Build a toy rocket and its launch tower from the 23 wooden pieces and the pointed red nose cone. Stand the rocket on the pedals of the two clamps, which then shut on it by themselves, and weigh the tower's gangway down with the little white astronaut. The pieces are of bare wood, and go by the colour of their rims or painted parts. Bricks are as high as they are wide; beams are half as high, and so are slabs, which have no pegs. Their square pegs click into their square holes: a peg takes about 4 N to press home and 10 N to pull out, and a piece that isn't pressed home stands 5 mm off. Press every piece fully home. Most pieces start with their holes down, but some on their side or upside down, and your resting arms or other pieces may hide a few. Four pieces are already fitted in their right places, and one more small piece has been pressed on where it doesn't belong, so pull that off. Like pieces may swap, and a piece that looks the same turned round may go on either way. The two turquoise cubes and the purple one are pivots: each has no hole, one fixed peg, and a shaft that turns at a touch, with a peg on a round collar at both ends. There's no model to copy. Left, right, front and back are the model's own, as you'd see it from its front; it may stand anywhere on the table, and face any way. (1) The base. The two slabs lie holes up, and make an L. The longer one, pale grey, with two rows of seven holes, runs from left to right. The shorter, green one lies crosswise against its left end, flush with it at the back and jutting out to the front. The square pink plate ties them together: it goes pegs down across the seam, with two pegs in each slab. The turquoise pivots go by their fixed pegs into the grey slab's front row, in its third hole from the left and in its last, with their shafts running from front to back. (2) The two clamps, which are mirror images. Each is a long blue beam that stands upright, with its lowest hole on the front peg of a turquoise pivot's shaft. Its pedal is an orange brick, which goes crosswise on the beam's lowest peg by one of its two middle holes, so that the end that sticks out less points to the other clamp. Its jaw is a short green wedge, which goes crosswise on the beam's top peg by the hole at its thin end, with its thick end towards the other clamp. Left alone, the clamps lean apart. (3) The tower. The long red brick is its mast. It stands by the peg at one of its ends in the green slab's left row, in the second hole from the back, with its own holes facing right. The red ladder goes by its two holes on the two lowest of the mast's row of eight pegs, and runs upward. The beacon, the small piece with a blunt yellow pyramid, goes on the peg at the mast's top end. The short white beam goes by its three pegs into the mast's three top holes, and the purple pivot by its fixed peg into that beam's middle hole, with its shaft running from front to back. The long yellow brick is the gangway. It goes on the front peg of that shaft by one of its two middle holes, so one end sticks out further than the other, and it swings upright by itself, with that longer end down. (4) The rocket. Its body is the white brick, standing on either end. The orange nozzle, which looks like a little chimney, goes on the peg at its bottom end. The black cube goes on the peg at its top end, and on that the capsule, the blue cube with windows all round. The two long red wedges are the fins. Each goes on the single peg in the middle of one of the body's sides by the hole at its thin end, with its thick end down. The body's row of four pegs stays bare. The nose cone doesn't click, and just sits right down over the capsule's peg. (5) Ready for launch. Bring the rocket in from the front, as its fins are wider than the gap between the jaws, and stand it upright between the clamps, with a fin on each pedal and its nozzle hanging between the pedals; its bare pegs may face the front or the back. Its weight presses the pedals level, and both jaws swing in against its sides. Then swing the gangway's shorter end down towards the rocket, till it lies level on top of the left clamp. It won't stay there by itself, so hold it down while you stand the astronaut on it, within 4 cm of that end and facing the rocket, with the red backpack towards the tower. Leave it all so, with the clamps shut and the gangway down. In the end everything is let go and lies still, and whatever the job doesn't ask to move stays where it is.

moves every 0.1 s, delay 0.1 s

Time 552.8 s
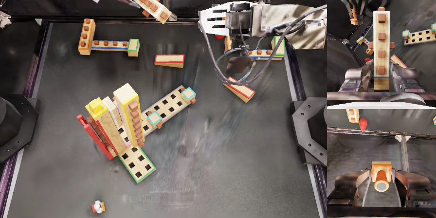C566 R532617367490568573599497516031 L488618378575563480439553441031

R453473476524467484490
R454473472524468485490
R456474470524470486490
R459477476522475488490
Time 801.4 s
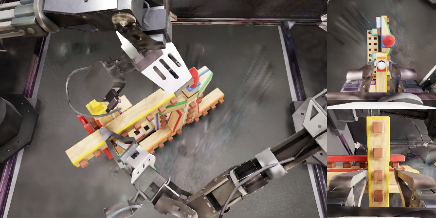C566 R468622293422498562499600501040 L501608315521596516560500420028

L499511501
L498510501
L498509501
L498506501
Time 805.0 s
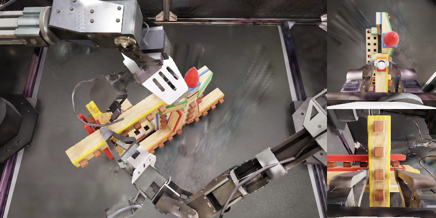C566 R468623293422498562499600501040 L501616315522596516560500420029

L500500500500500500520
hold
hold
hold
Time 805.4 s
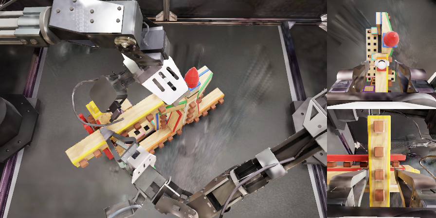C566 R468623293422498562499600501040 L501617315522596516560500420051

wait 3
L497488498499499499500
L494476497499498499500
L484462495497489497500
L475452494494481495500
L466458495491472493500
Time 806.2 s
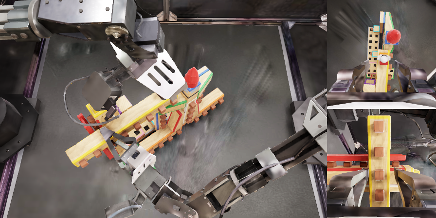C566 R468623293422498562499600501040 L497610315521596516567498426051

L461469497489466491500
L459482499488463492500
L458489499488462493500
L458495499487462494500
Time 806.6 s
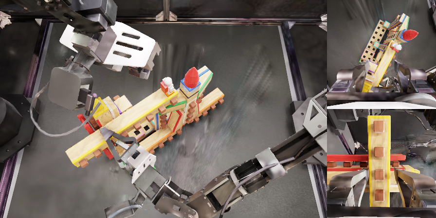C566 R468623293422498562499600501040 L483599314524596513591482463051

L457497498487462494500
L458501498486462494500
L458503498486462495500
L459506497486462495500
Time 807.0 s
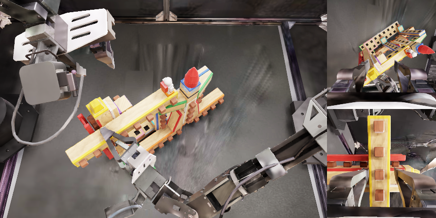C566 R468623293422498562499600501040 L468597314527596509595472515051

L460509497486462496500
L461513496486463496500
L461514496486463497500
L462517496486463497500
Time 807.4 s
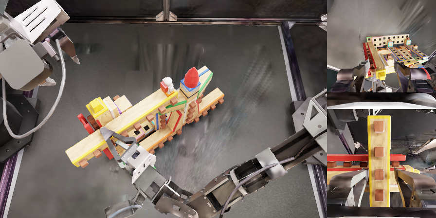C566 R468623293422498562499600501040 L453599313529595506573474563051

L463519496486462498500
L466521496486465498500
L469522495487467499500
L475521496488471500500
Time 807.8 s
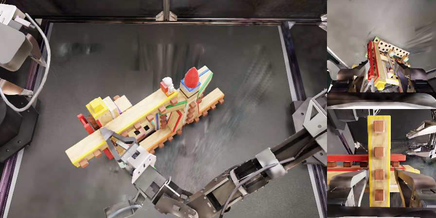C566 R468623293422498562499600501040 L437605312532595502528488595051

L479520497490476500500
L486517497493482501500
L490514497495486501500
L496510499498492502500
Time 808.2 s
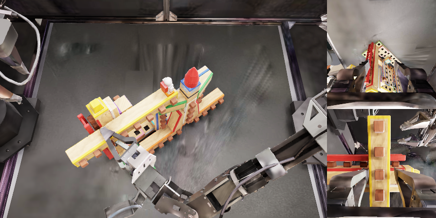C566 R468623293422498562499600501040 L430609311534594500504499600051

L501507500500497502500
L503506501
L503506501
L504505501
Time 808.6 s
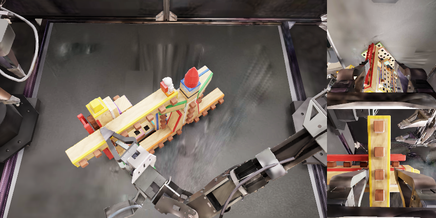C566 R468623293422498562499600501040 L429610311534594500500500600051

L504505500
L503504500
L502503500
hold
hold
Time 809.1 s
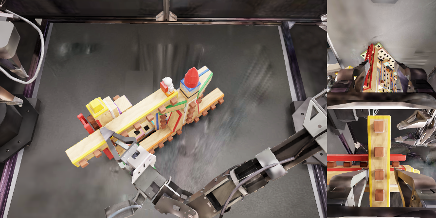C566 R468623293422498562499600501040 L430611311532595500500500600051

hold
hold
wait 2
R500500499499500501518
R499500500500500501518
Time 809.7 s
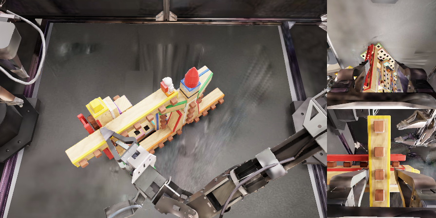C566 R468623293422498562498600501044 L430611311532595501500500600051

R500500500500500500510
hold
R509501494
R519500485
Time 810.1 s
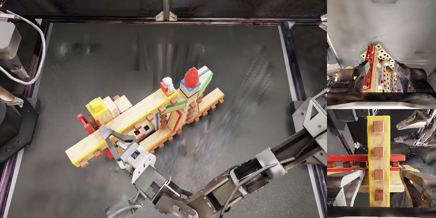C566 R468623293422498562498600501058 L430611311532595501500500600051

R533492474
R543480466
R544458473
R541441483501500501500
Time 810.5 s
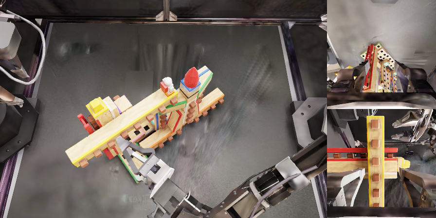C566 R479619285422498562499600501058 L430611311532595501500500600051

R540431496
R541430502
R542441517496503498500
R544452529492506495500
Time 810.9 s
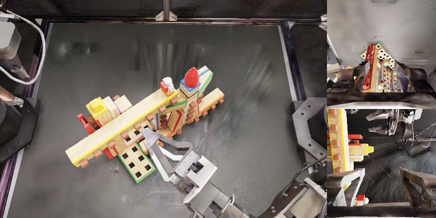C566 R493596284423497563498600502058 L430611311532595501500500600051

R540481549486511491500
R536503562482515488500
R537520568479518486500
R541526569477519486500
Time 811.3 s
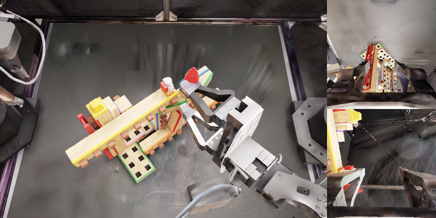C566 R509588303435521573508598479058 L430611311532595501500500600051

R549531559473518486500
R554533553471518486500
R561535540467517487500
R565538530464516487500
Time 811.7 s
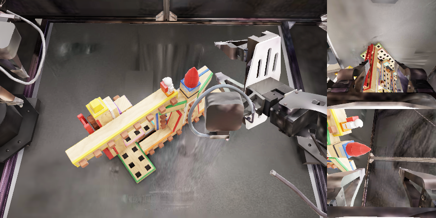C566 R526596321454551573512585448058 L430611311532595501500500600051

R567536512461513489500
R567535500460512491500
R560529484460508495500
R554525474461506497500
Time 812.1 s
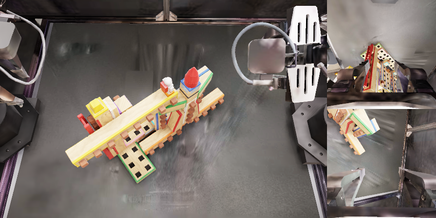C566 R550606325471584546506550413058 L430611311532595501500500600051

R542518469466504499500
R532513468471502501500
R521509471478500501500
R514507476483499501500
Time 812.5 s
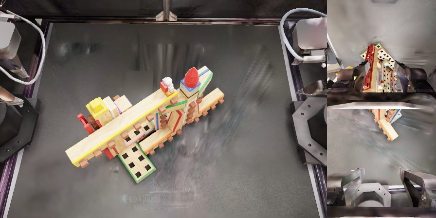C566 R566609316469594512500512401058 L430611311532595501500500600051

R505507485490499499500
R499507493495499498500
R496508496498499497500
R495507498500499497500
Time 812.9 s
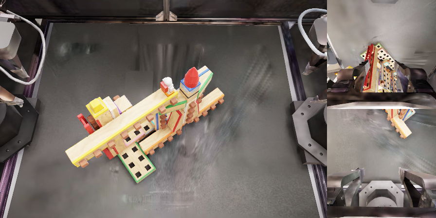C566 R570609312466594501499501400058 L430611311532595501500500600051

R495507498500499497500
R495507498500498497500
R495506498500499497500
R497504499
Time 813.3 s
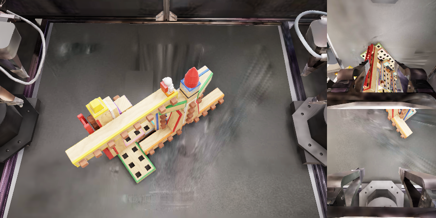C566 R569610311468595500500501400058 L430611311532595501500500600051

R498503500
hold
hold
hold
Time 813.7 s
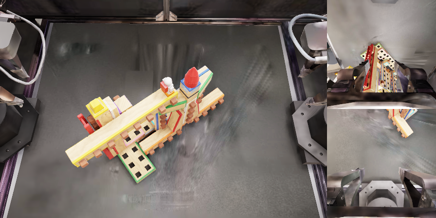C566 R568611311469595501500501400058 L430611311532595501500500600051

hold
hold
hold
hold
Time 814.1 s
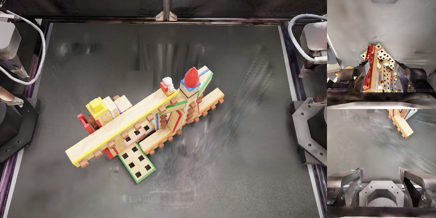C566 R568611311469595501500501400058 L430611311532595501500500600051

hold
hold
hold
hold
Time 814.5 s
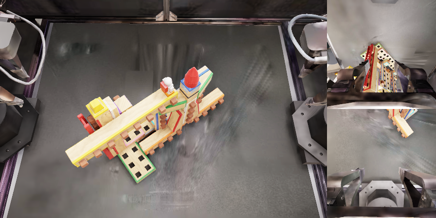C566 R568611311469595501500501400058 L430611311532595501500500600051

hold
hold
hold
hold
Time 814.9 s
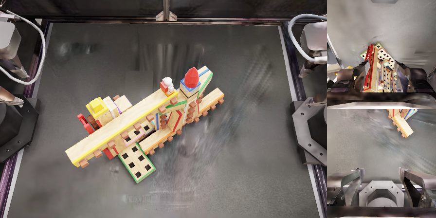C566 R568611311469595501500501400058 L430611311532595501500500600051

done
